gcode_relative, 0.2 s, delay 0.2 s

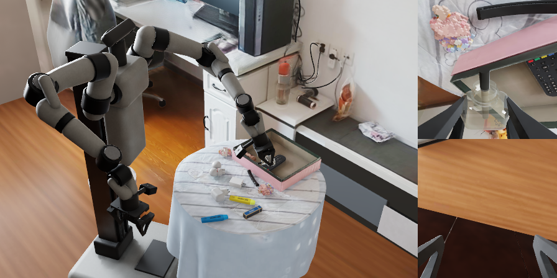R 247 -453 179, -1 0 -100, 98 -22 -1, 89. L 543 108 116, 37 9 -93, -49 86 -11, 38. Camera 846 -1387 1249, -29 77 -56, 94 35 0

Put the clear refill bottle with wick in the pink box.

T2 G91 G1 X9.6 Y26.3 Z-2.7 A-0.8 B-1.1 C4.8 S31.5
